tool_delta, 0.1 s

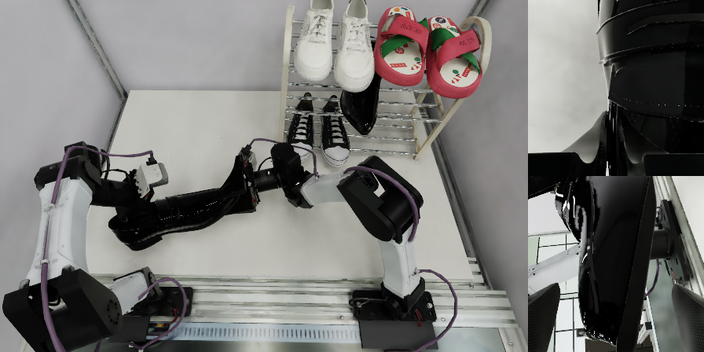R -106 710 345, -98 11 -18, 12 99 -1, 85. L -292 701 325, 52 81 29, 45 2 -89, 4. Camera 861, 0 86 51, 100 1 0

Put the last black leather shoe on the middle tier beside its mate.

R508493514502505499460 L500500500500500500496
